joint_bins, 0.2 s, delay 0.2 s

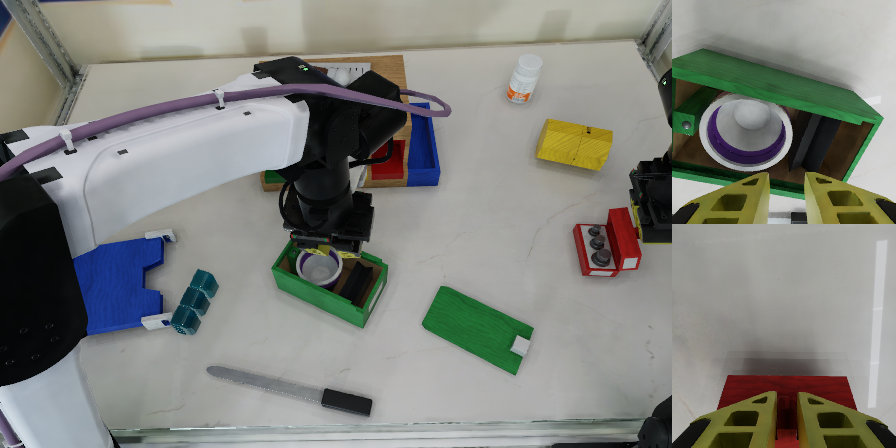R joints -11 98 67 -60 7 86, 288 -379 66, -3 -11 -99, -99 10 2, 8. L joints -45 109 90 -68 2 -33, 253 37 103, 0 -5 -100, -19 -98 5, 16. Camera -41 14 619, 54 4 -84, -1 -100 -5

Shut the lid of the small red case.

147 135 128 123 153 150 0 128 128 128 128 128 128 43
